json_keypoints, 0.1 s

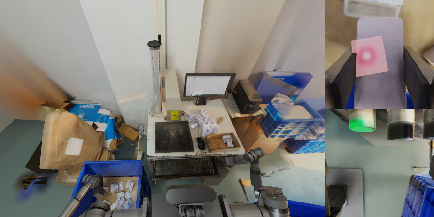R 375 -415 -24, 30 1 -95, -1 -100 -2, 80. L 291 603 -266, 3 -8 -100, -95 -30 0, 31. Camera -74 80 1084, 69 -1 -72, -4 -100 -3
{"right": {"points": [338.2, -416.4, 90.0, 374.9, -364.7, -23.5, 374.2, -464.6, -25.2]}, "left": {"points": [287.8, 613.2, -146.3, 267.4, 595.7, -265.9, 315.6, 610.9, -265.7]}}

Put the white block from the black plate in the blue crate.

{"right": {"points": [338.3, -416.5, 90.2, 375.0, -364.8, -23.3, 374.3, -464.8, -25.0]}, "left": {"points": [281.1, 614.7, -158.1, 264.7, 601.9, -278.3, 306.5, 613.4, -277.4]}}
